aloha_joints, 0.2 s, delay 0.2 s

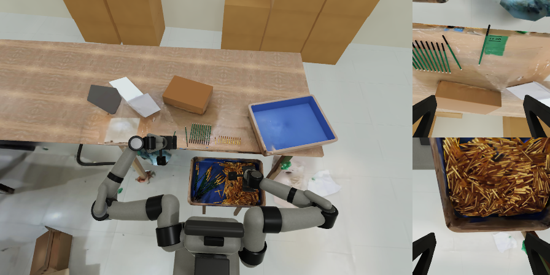R joints -55 74 -75 -141 -8 57 -56, 312 -191 25, 4 -2 -100, 100 -1 4, 90. L joints -15 75 12 -130 -33 -60 -70, 452 251 177, 49 -4 -87, -2 100 -6, 89. Camera -97 32 1214, 49 1 -87, 5 -100 2
[-0.263, 1.305, 0.217, -2.270, -0.583, -1.044, -1.213, 0.99, -0.953, 1.291, -1.307, -2.463, -0.133, 1.001, -0.985, 1.00]

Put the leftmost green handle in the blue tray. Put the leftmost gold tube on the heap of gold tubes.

[-0.377, 1.308, -0.009, -2.242, -0.705, -1.018, -1.170, 0.99, -0.953, 1.291, -1.307, -2.463, -0.133, 1.001, -0.985, 0.99]
